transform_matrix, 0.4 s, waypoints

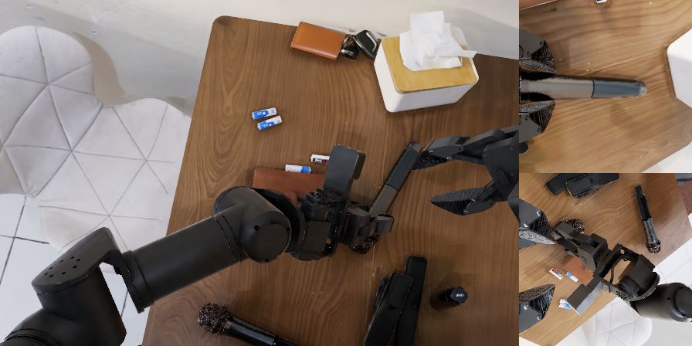R 431 -252 269, 0 60 -80, 67 60 45, 53. L 442 -227 31, 33 -55 -76, -41 -81 41, 38. Camera 177 -31 1041, 31 3 -95, 8 -100 0
right matrix: -0.745 0.667 0.004 0.431 0.537 0.597 0.596 -0.252 0.395 0.446 -0.803 0.269; gripper: 0.053
left matrix: 0.850 -0.408 0.335 0.442 -0.172 -0.814 -0.555 -0.227 0.499 0.414 -0.762 0.031; gripper: 0.038

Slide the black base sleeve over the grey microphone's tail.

right matrix: -0.745 0.667 0.003 0.431 0.537 0.598 0.595 -0.252 0.395 0.445 -0.803 0.269; gripper: 0.054
left matrix: 0.848 -0.410 0.337 0.444 -0.177 -0.817 -0.549 -0.224 0.500 0.406 -0.765 0.026; gripper: 0.000
